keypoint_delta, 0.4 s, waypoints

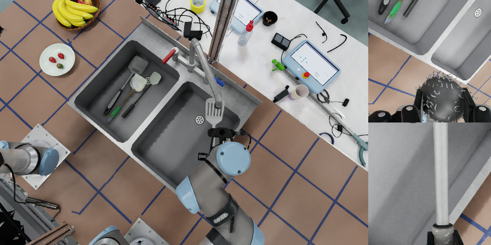R 113 732 -8, 0 100 0, 100 0 -5, 20. L -469 387 295, 42 85 -31, 90 -42 7, 39. Camera 976, -1 98 18, 100 1 0

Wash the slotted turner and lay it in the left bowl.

R501500499519500499479500501 L576528517446523487516486492
